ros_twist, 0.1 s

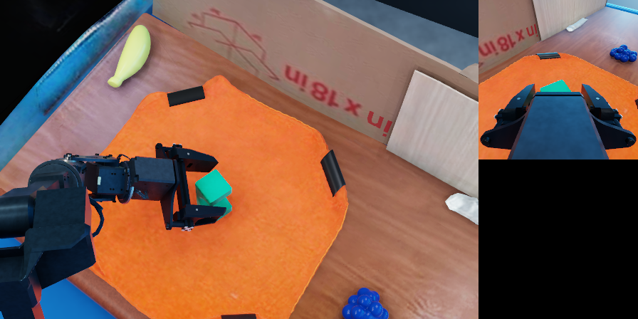R 296 85 58, 64 -61 -46, -69 -72 -1, 56. Camera 20 -167 843, 37 28 -89, 60 -80 0

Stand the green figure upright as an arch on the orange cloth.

twist: {linear: {x: -0.001, y: -0.003, z: 0.002}, angular: {x: 0.06, y: 0.05, z: -0.65}}
gripper: {position: 0.056}
